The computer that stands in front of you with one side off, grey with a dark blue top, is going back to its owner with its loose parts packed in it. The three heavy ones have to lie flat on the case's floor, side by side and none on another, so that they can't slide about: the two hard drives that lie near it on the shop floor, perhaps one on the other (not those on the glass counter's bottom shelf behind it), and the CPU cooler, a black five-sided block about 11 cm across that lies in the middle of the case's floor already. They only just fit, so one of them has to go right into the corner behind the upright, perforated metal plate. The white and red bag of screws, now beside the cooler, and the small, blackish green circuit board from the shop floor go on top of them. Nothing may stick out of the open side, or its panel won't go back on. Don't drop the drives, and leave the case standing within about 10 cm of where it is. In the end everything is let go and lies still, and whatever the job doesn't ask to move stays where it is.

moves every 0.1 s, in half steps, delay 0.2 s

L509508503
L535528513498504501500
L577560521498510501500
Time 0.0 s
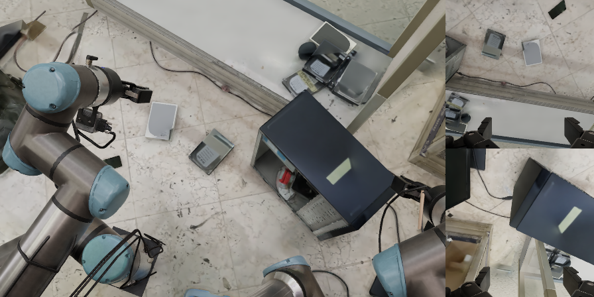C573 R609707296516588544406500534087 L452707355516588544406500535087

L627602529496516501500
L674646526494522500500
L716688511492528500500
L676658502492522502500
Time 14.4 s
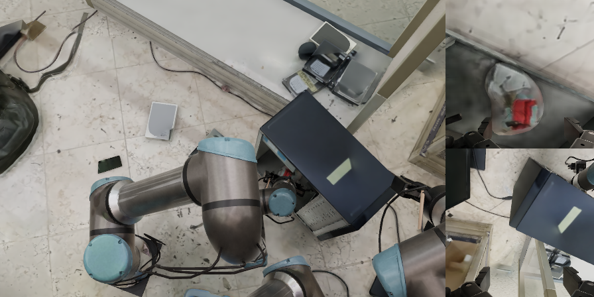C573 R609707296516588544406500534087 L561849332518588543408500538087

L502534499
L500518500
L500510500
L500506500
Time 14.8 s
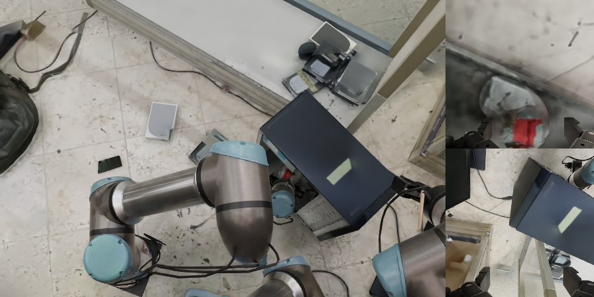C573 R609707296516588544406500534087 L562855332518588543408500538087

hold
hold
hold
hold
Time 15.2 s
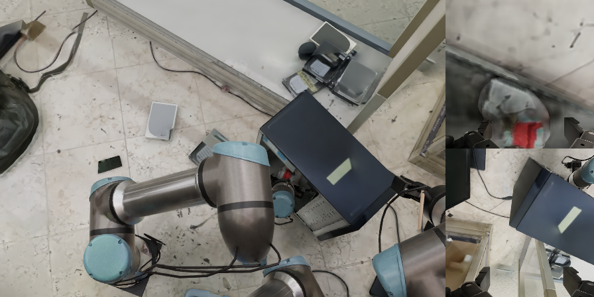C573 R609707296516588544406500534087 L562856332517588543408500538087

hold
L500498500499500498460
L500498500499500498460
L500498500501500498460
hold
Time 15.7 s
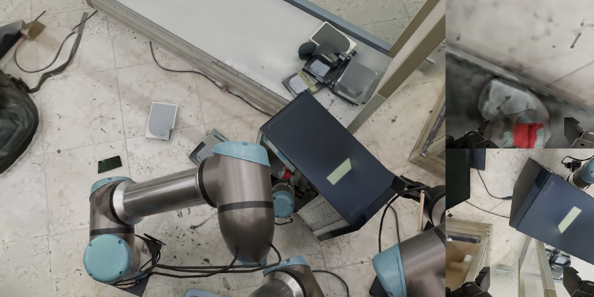C573 R609707296516588544406500534087 L562856332518589543408500538087

L498500501500500500460
L498502501500500500460
L498502501501500502460
L498502501501500502460
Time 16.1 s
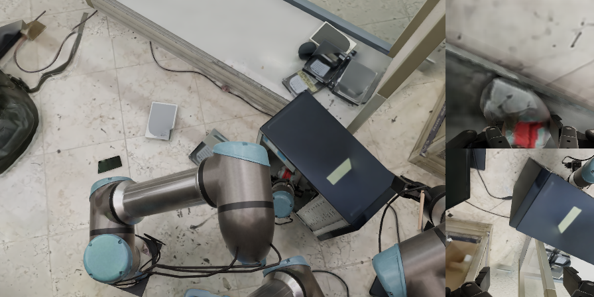C573 R609707296516588544406500534087 L562856332518588543408501538056

L500502500501500502460
hold
hold
hold
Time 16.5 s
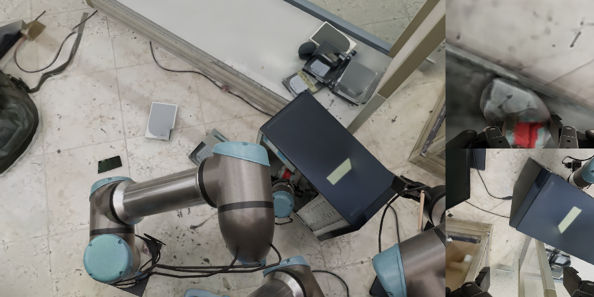C573 R609707296516588544406500534087 L562856332518588544408500538056

hold
L499490498
L499476498
L499466498
L502454499
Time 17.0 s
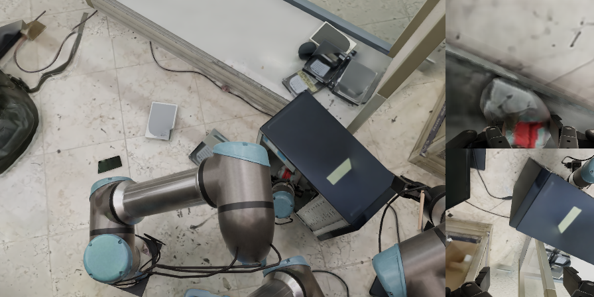C573 R609707296516588544406500534087 L561856332517588544408499538056

L504448499
L504454499
L504466499
L504478499
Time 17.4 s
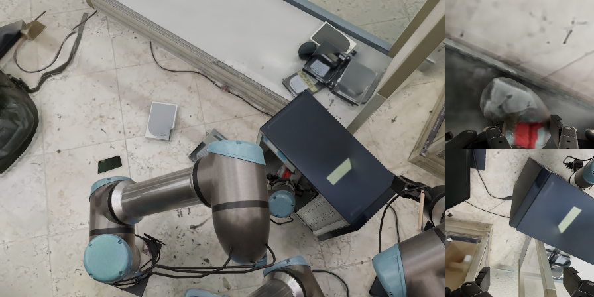C573 R609707296516588544406500534087 L561851332517588544408499538056

L504486499
L504490499
L504494499
L502496499
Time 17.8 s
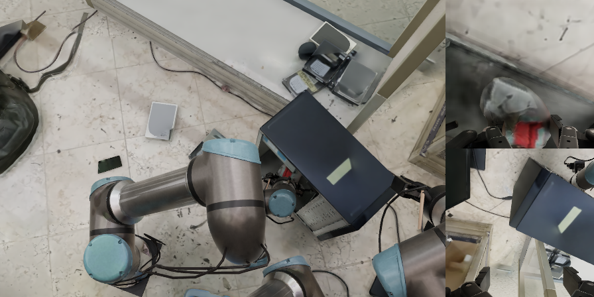C573 R609707296516588544406500534087 L561849332517588544408499538056

hold
hold
hold
hold
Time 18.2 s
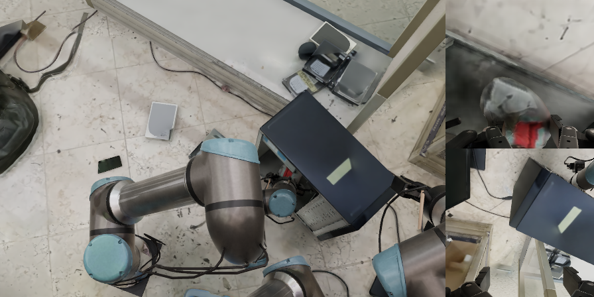C573 R609707296516588544406500534087 L562848332518588543408500538056

L489502493500502500490
L458504471498510501490
L414502442498518501490
L366494414496530501490
L325478395496538501490
L299460391497544503490
L293442399497544503490
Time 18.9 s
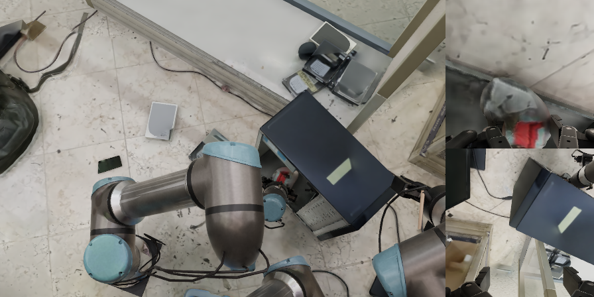C573 R609707296516588544406500534087 L550848324521589541411500546056

L310432416497540503490
L350438438499532502490
L399454461498522501490
L439470478498512501490
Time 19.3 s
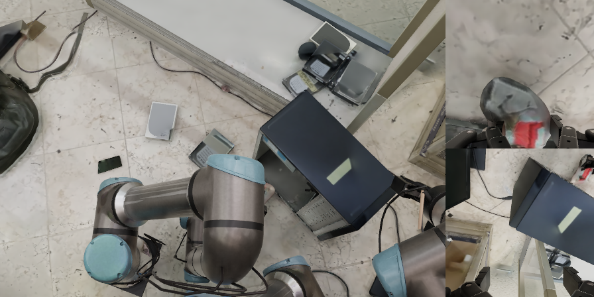C573 R609707296516588544406500534087 L527842312527590535421500561056

L470484490500506500490
L486492496
L493496498
hold
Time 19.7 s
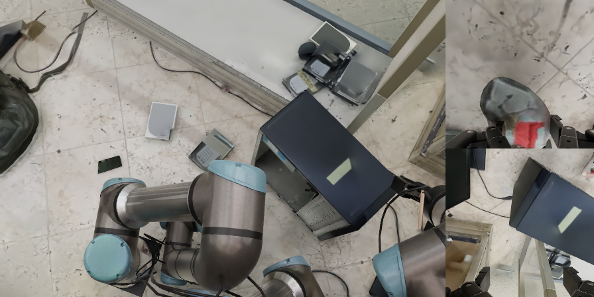C573 R609707296516588544406500534087 L519838310529590533424500565056

hold
hold
hold
hold
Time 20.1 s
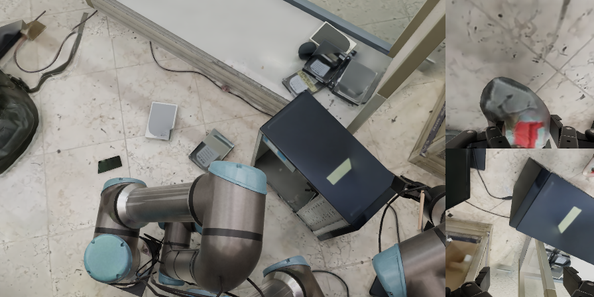C573 R609707296516588544406500534087 L519838310529590534424500565056

L500502506
L496504522498496501490
L489508547498492501490
L478512580498486501490
L465516613496480501490
L447518645497474503490
L428520672496470501490
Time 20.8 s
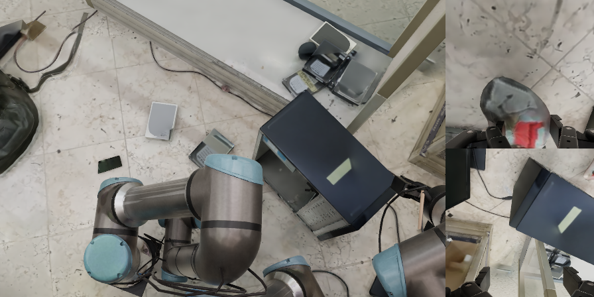C573 R609707296516588544406500534087 L517839316527590534421500562056

L405520695498466501490
L381518711500464500490
L353518723500462500490
L378514672500470500490
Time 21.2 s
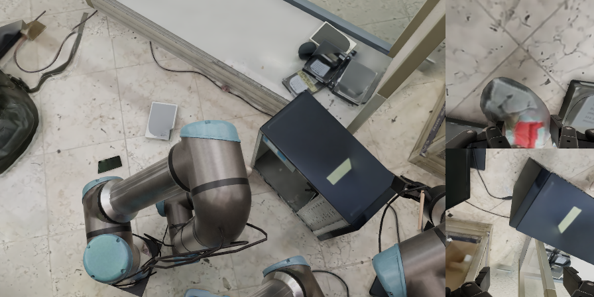C573 R609707296516588544406500534087 L509841337522590536414501551056

L357512672502470499490
L337510669502470499490
L308508676504468499490
L342506636502474499490
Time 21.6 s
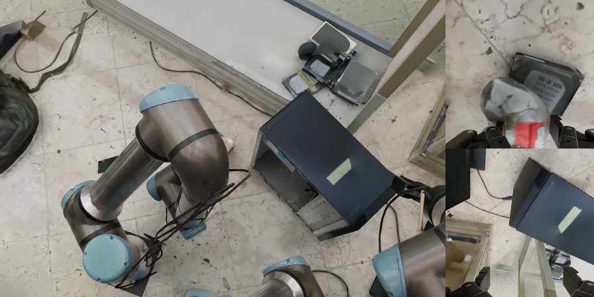C573 R609707296516588544406500534087 L492842360517590540408501539056

L328504630504474499490
L320502618504474499490
L310502611506474498490
L312500597506476500490
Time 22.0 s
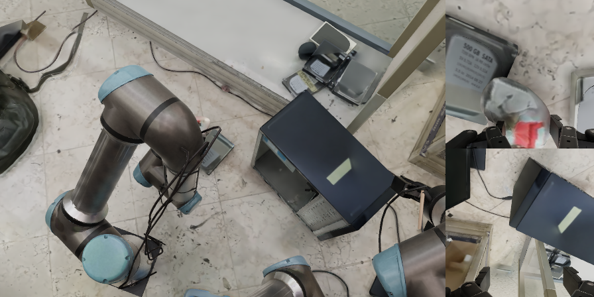C573 R609707296516588544406500534087 L472843378513589543404501528056

L333500579504480501490
L371500557502484501490
L415502536502490501490
L449502519
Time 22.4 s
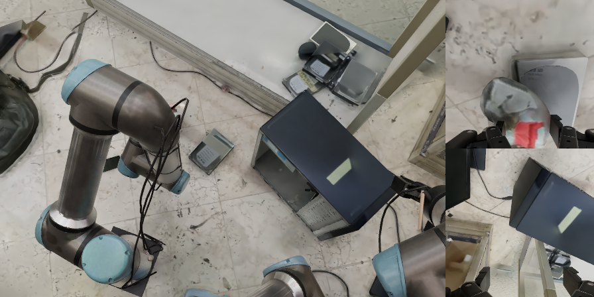C573 R609707296516588544406500534087 L451843389509588546402500518056

L474502510
L487502504
L494502502
hold
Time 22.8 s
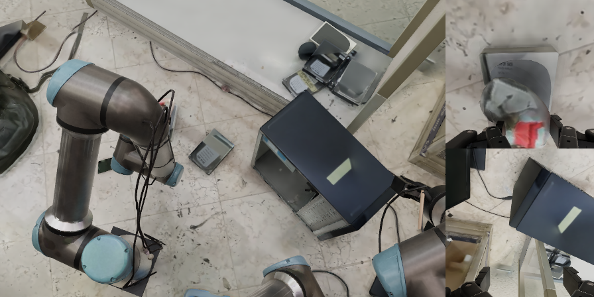C573 R609707296516588544406500534087 L445843391507588547401499516056

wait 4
L502516501
L502546501
L502562499500498500490
L502556499
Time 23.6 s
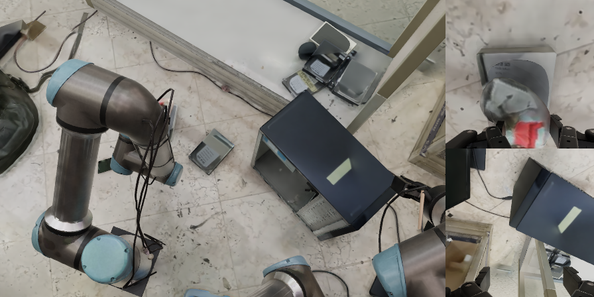C573 R609707296516588544406500534087 L444844391507588547401499516056

L500540500
L500522500
L500510500
L500504500
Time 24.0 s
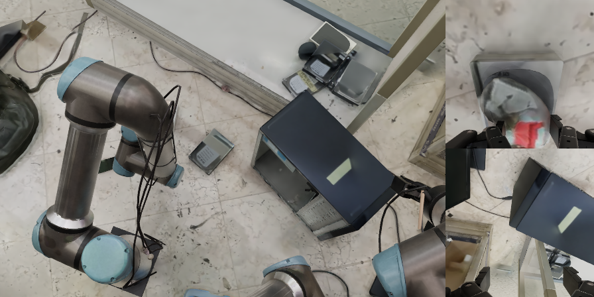C573 R609707296516588544406500534087 L444850391507588547401500515056

hold
hold
hold
hold
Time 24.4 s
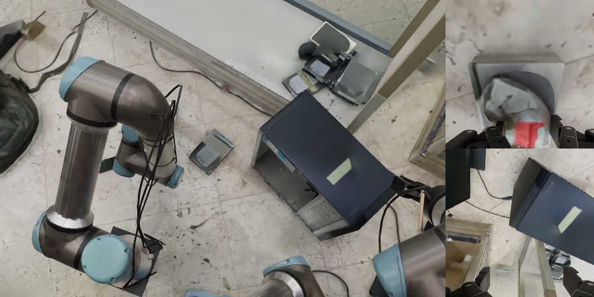C573 R609707296516588544406500534087 L444851391507588547401500515056

L502500499500500500522
L502500499500500500522
L500500500500500500522
L500500500500500500522
L500500500500500500522
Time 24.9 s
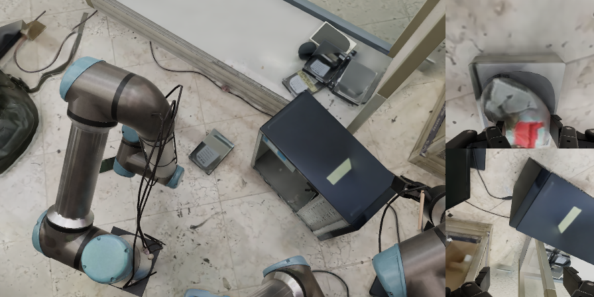C573 R609707296516588544406500534087 L444851391507588547401499515056

L500500500500500500507
hold
hold
hold
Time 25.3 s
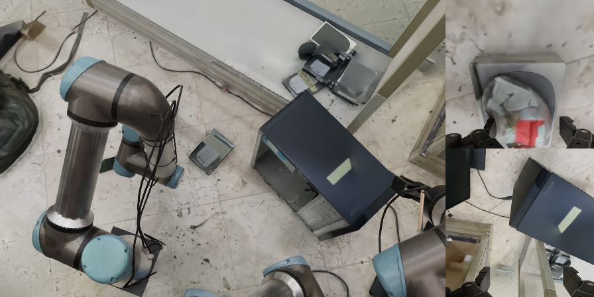C573 R609707296516588544406500534087 L444851391507588547401499515078

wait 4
L500488500
L498476501
L498464501
L498458501
L492454500
L488454501
L488464501
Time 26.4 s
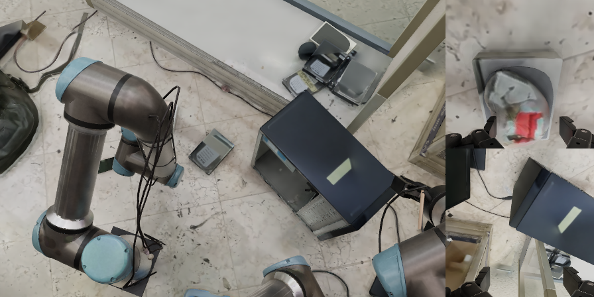C573 R609707296516588544406500534087 L444847391507588547401499515078

L492476500
L494486500
L496492499
L498496499
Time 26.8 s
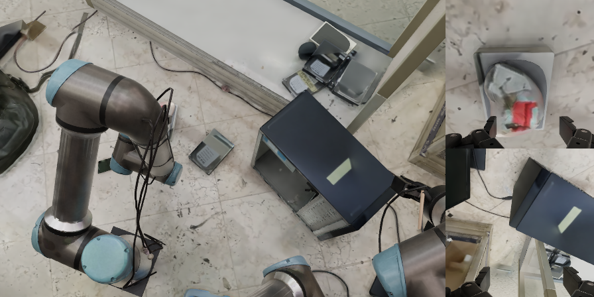C573 R609707296516588544406500534087 L443843392507588547401499515078

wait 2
L498504501495502497500
L490520501488506493500
L481540499477512486500
L468554499466518477500
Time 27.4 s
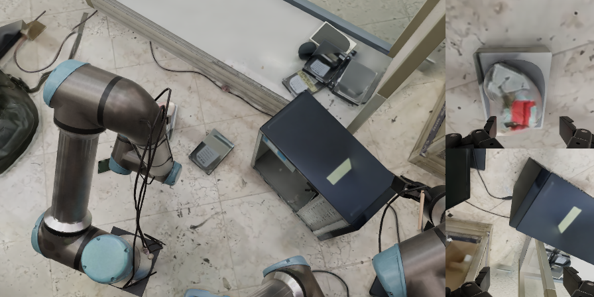C573 R609707296516588544406500534087 L443843391507589546401500515078

L458558498460522464500
L447552497457524452500
L439532499462522442500
L435510505469520438500
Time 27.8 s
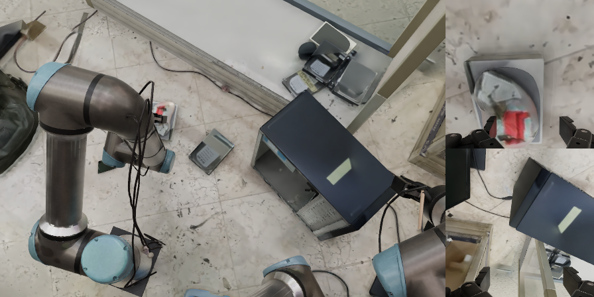C573 R609707296516588544406500534087 L439849391520593532403513522078

L438490508478514440500
L448484509486508452500
L463484509492504467500
L477490507496502480500
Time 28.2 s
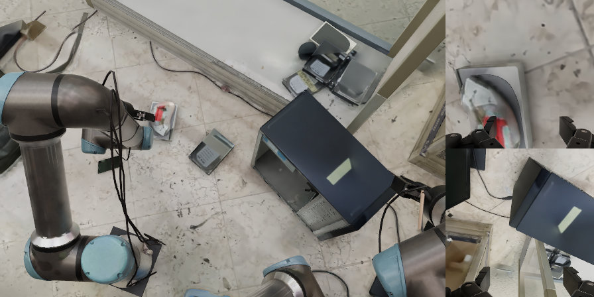C573 R609707296516588544406500534087 L431850392544588517412539526078

L488496503499500490500
L494500502
hold
hold
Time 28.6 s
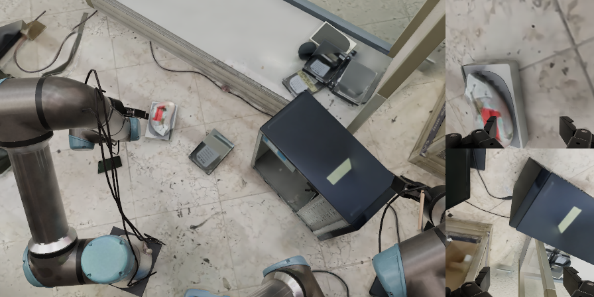C573 R609707296516588544406500534087 L429849392551584516415547526078

hold
hold
hold
hold
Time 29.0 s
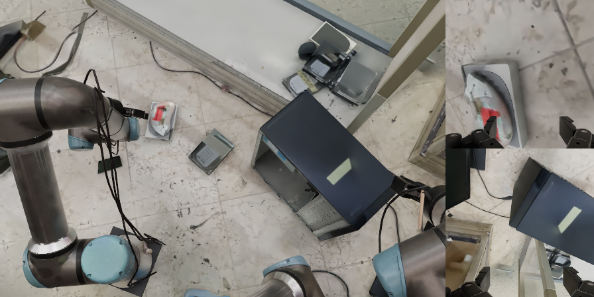C573 R609707296516588544406500534087 L428849392552584516416547526078

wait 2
R499500504
R499502517499500502500
R497504540498500507500
R493510569495500512500
R485518603494500516500
R470528638491500519500
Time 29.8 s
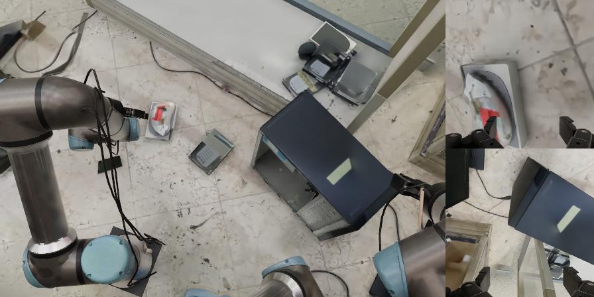C573 R609707298515589544406499534087 L428849392552584516416547526078

R449542674490500522500
R421560705486500523500
R384580735483500522500
R397568687488500516500
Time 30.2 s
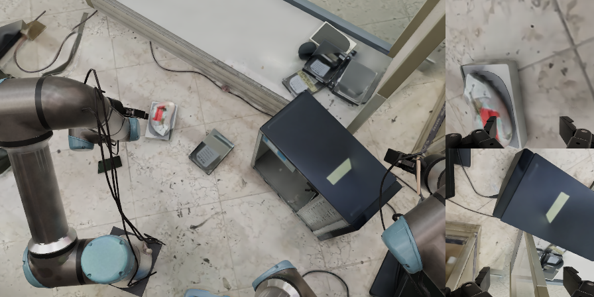C573 R605710316507591541406492534087 L428849392552584516416547526078

R359588700485500513500
R316608709484500511500
R345592667488500508500
R294616678486502508500
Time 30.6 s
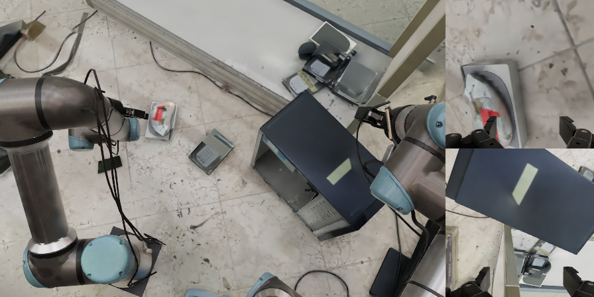C573 R591720341500594535407487535087 L428849392552584516416547526078

R339590627491502505500
R285616639489502505500
R331590600492502502500
R272622609490502503500
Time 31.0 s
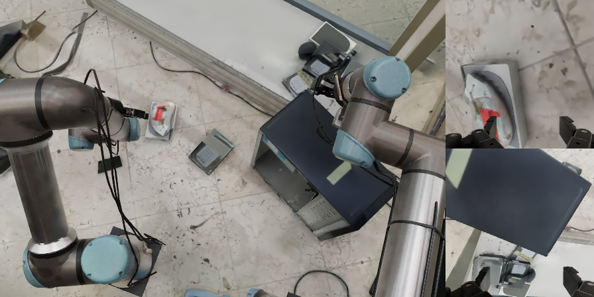C573 R569732360497595530408486536087 L428849392552584516416547526078

R321596578492502500500
R259628580492502500500
R312600556494500500500
R257628551494500500500
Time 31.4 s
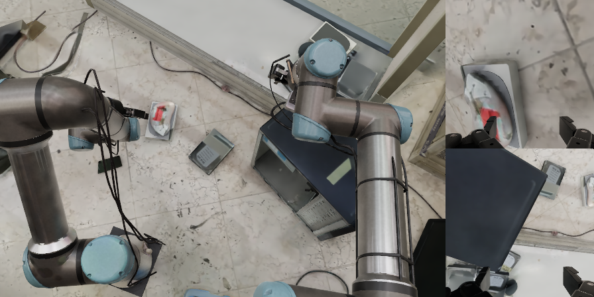C573 R545745372497596526408487537087 L429849392552584516416547526078

R312600533
R265626524495502497500
R322598513
R285618501
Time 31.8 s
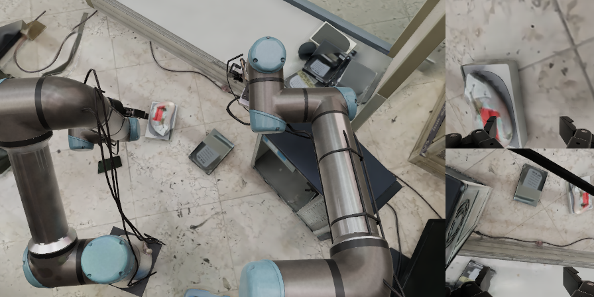C573 R519759378497597524408488537087 L429849392552584516416547526078

R266630486
R312606485
R311608475498500499500
R335596470
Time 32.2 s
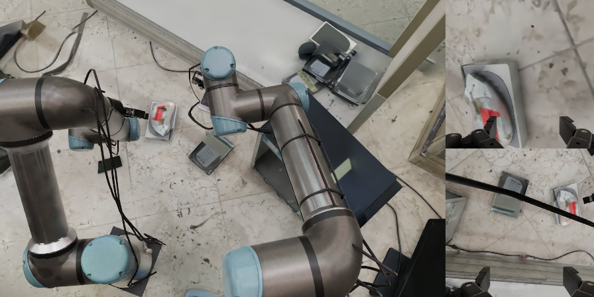C573 R494773378498597523408489538087 L429849392552584516416547526078

R367578473
R406556478
R444534485
R471518492
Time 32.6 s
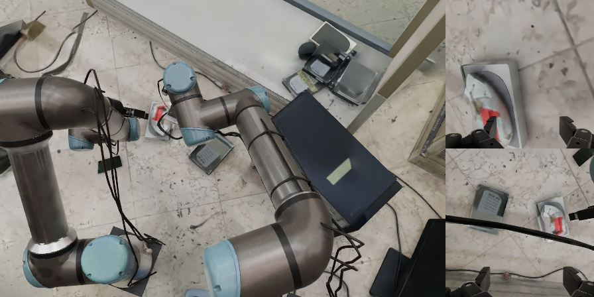C573 R475783374498598522408490538087 L429849392552584516416547526078

R487510498
R494506500
R496504501
hold
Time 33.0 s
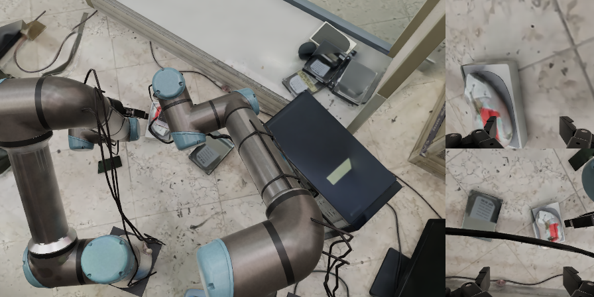C573 R472786373498598522408490538087 L429849392552584516416547526078

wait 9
R500502500500504500500
R497512505501510502500
R495528512499520504500
R491550519498532507500
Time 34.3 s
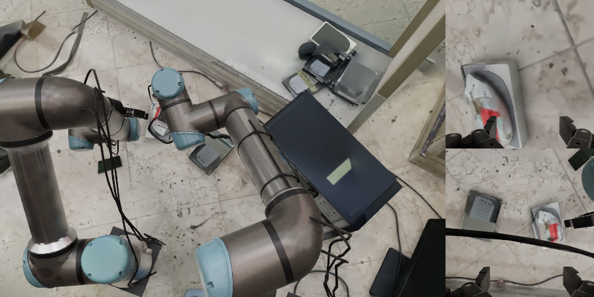C573 R472786374498598522408490539087 L429849392552584516416547526078

R487572527497546509500
R485592534496558514500
R482612539496568516500
R481628541495576518500
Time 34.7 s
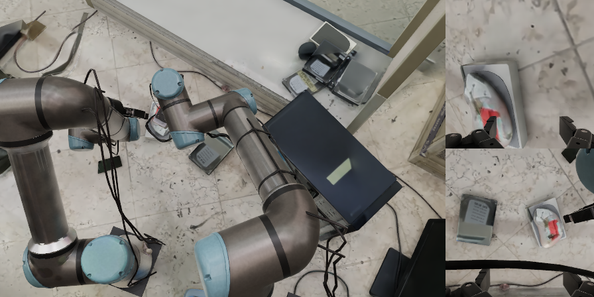C573 R471792376499598521415488552087 L428849392552584516416547526078

R481642541495584518500
R480652539493588519500
R482658537493592519500
R484662532493592519500
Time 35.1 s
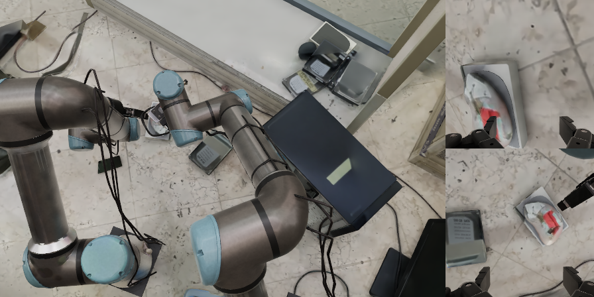C573 R468807381498598520438483576087 L428849392552584516416547526078

R487660527493592519500
R488656522493588519500
R491648517492582517500
R493636512494574514500
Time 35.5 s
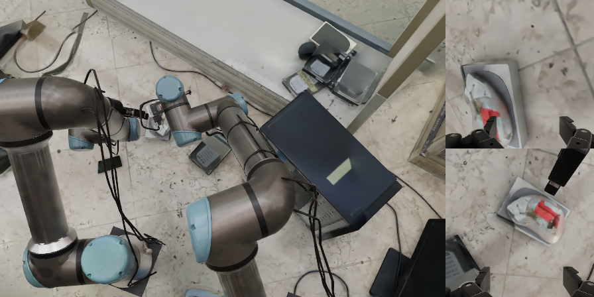C573 R467826385498598518472482595087 L428849392552584516416547526078

R495618510493564512500
R495598506495554510500
R497572503496540507500
R498548501497526505500
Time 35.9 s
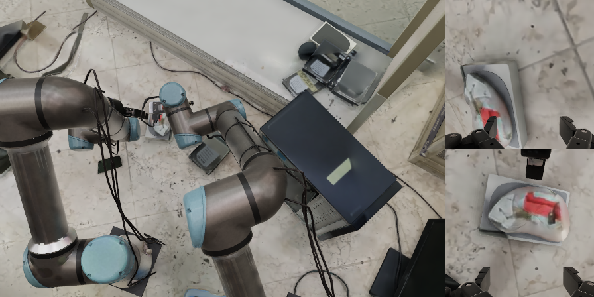C573 R466841386497599516503484599087 L428849392552584516416547526078

R498530501499514502500
R500518500500506500500
R500510500
R500506500
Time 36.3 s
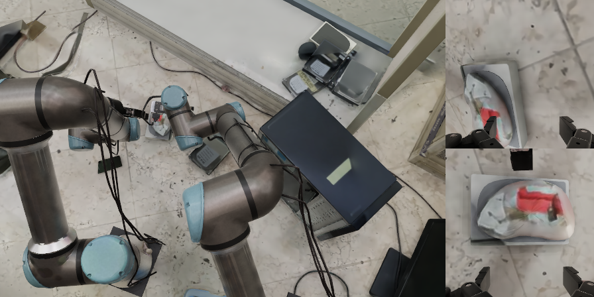C573 R466847386497599515513485598087 L428849392552584516416547526078

R500504500
R498504501
hold
hold
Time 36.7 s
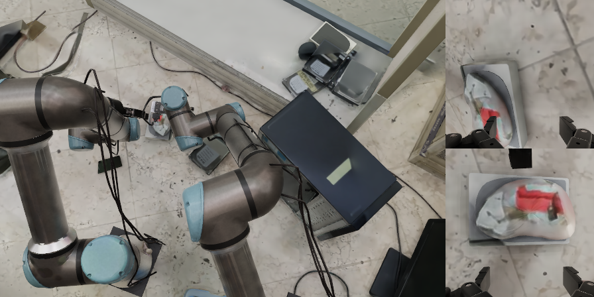C573 R466847387497599515514485598087 L428849392552584516416547526078

hold
hold
hold
R500504500500500500472 L502506499500500500475
R498510501500500500472 L504512499499500498475
